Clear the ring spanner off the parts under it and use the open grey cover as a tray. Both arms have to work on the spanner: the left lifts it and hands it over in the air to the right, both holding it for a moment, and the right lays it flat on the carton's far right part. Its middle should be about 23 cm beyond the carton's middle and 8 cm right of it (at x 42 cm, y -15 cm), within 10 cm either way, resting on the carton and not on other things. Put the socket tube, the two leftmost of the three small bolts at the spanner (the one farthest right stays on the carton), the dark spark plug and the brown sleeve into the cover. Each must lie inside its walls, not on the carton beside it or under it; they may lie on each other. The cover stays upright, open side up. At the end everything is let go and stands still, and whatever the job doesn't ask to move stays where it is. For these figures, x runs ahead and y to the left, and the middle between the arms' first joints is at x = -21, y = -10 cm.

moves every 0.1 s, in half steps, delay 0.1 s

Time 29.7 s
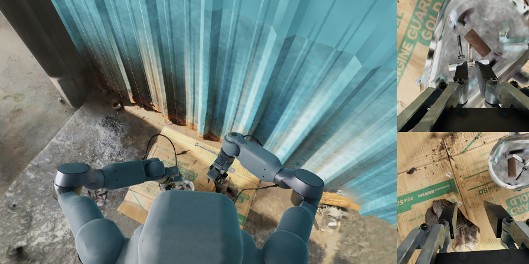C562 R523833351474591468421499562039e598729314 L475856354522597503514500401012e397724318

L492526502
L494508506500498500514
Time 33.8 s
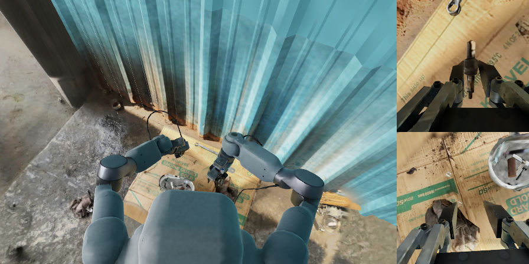C562 R523833351474591468421499562039e598729314 L484860409529591529532519407020e425733329

L518416503
L516428505e462476498
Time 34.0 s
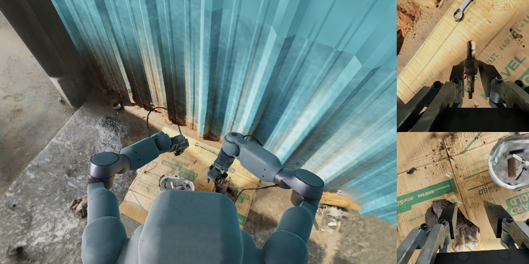C562 R523833351474591468421499562039e598729314 L484852409529591529531519407020e419729329

L514458503e480492495
L510480504
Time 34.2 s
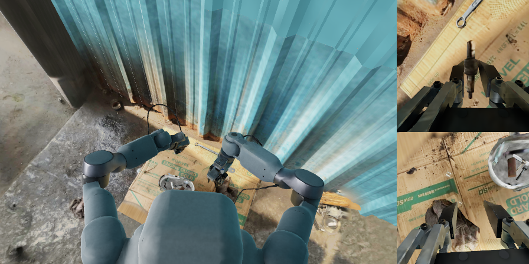C562 R523833351474591468421499562039e598729314 L485847409530591529531519407020e416727329

L506494504
L502496504
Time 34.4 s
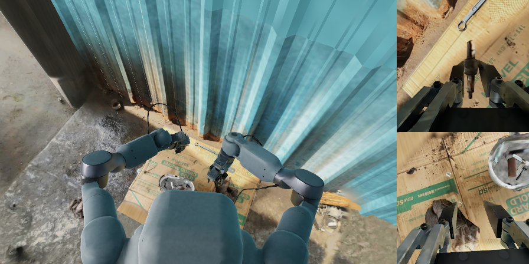C562 R523833351474591468421499562039e598729314 L486846409530591529531519407020e415727329

L502494504
L502496504
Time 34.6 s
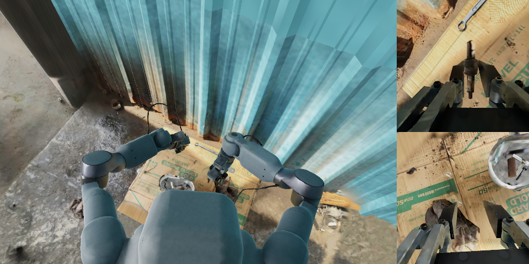C562 R523833351474591468421499562039e598729314 L486846409530591529531519407020e415727329

hold
hold
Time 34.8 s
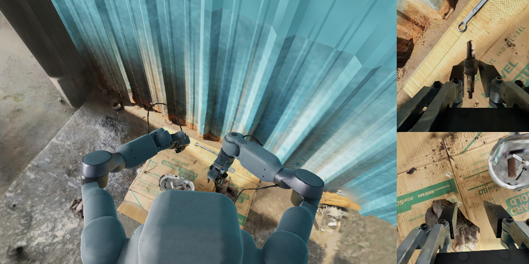C562 R523833351474591468421499562039e598729314 L486845409530591529531519407020e415726329

hold
L501484476496500498490
L502470450494498498490
L508472414494498496490
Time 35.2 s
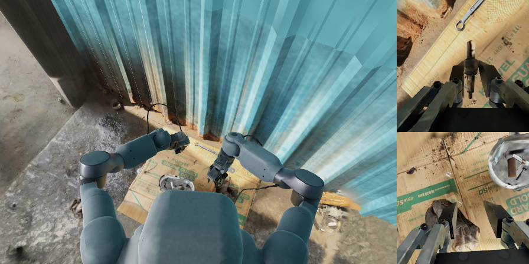C562 R523833351474591468421499562039e598729314 L485844406530591528532518407020e412726328

L521480385494498496490
L520492363490498496490
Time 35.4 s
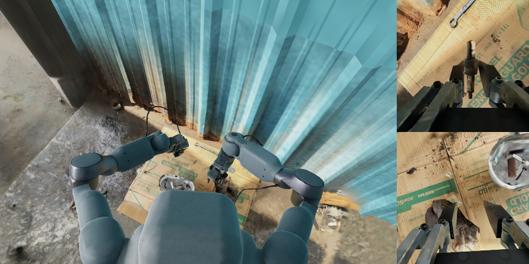C562 R523833351474591468421499562039e598729314 L484841399530592527534517407020e406725325

L522492361490500494490
L518490369492498494490
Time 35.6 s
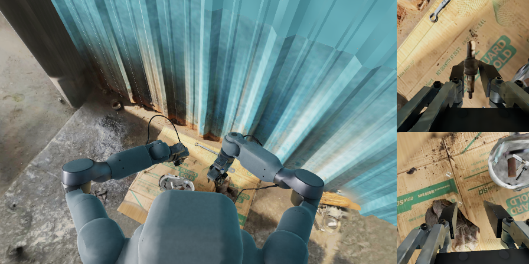C562 R523833351474591468421499562039e598729314 L485841385530592524535513407020e400725320

L518492367492498494490
L518504367490498494490
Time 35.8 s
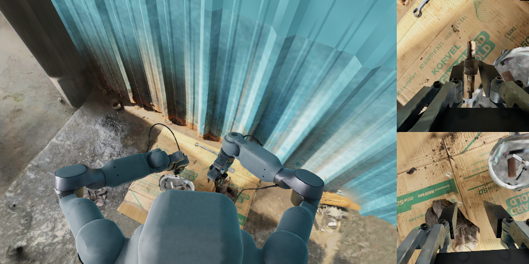C562 R523833351474591468421499562039e598729314 L486840373531592523537511408020e395726315

L516516369490498494490e472504467
L512554403490496494490e497514484
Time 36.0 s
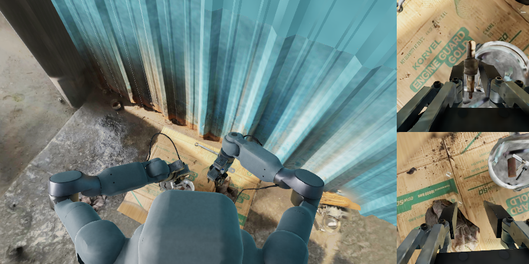C562 R523833351474591468421499562039e598729314 L487841361532592520538507408020e392727311

L505590430490498496490
L494596462490496500490
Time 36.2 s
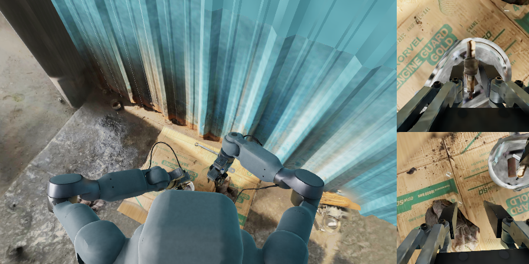C562 R523833351474591468421499562039e598729314 L489846353535592518539503408020e392729309

L489580482492496500490
L494548496
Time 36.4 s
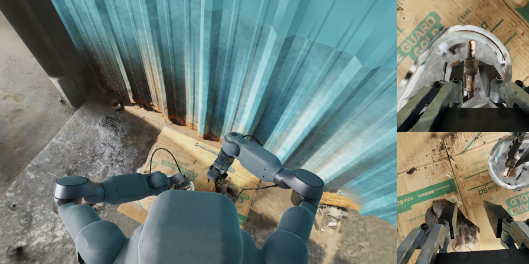C562 R523833351474591468421499562039e598729314 L489855350535592516541500409020e395732309

L492530494
L498514492500502502514e507494512
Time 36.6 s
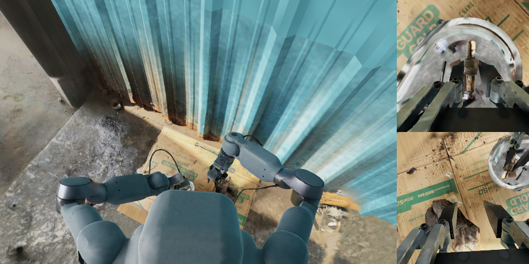C562 R523833351474591468421499562039e598729314 L488858351535593515541500409020e396734309

L500508492500502500510e505492512
L500504494500502500508
